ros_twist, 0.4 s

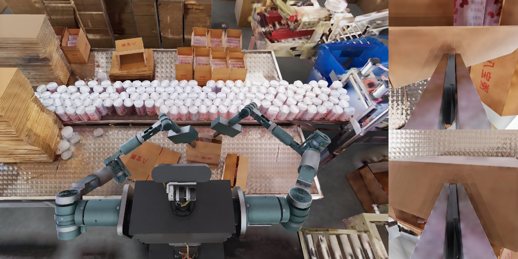R 507 -181 183, 8 43 -90, -14 -89 -44, 0. L 444 -49 177, -10 -55 -83, -13 -82 55, 0. Camera -179 -14 1314, 54 -3 -84, -2 -100 2

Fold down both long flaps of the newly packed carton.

right_twist: {linear: {x: -0.043, y: 0.007, z: -0.028}, angular: {x: 0.00, y: -0.01, z: 0.00}}
right_gripper: {position: 0.000}
left_twist: {linear: {x: 0.040, y: -0.011, z: -0.027}, angular: {x: 0.00, y: 0.00, z: 0.00}}
left_gripper: {position: 0.000}
